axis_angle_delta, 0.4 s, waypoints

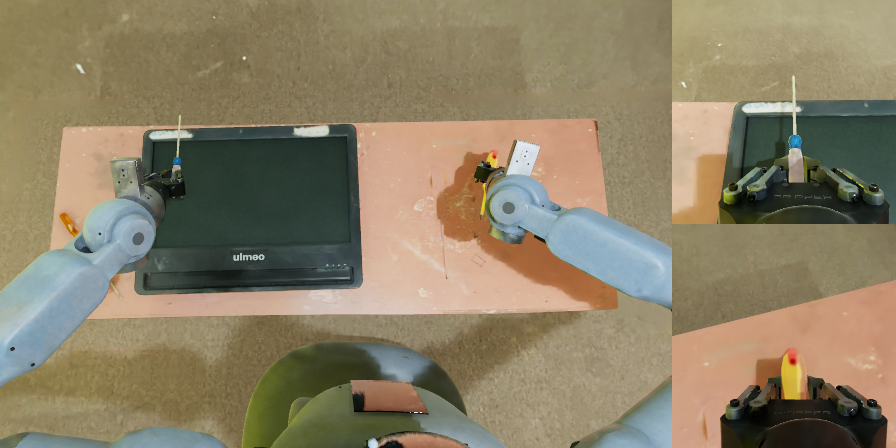R 542 -254 60, 51 -13 -85, -24 -97 0, 28. L 490 392 113, 59 2 -81, 5 -100 1, 16. Camera 163 60 1095, 23 1 -97, 4 -100 0

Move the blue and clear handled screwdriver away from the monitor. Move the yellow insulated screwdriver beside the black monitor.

right position: -0.3 4.8 1.4; rotation: -0.24 -0.19 -0.95 0.1; gripper: 0.0
left position: -0.4 12.3 -0.2; rotation: 0.11 0.06 0.99 5.5; gripper: 0.0
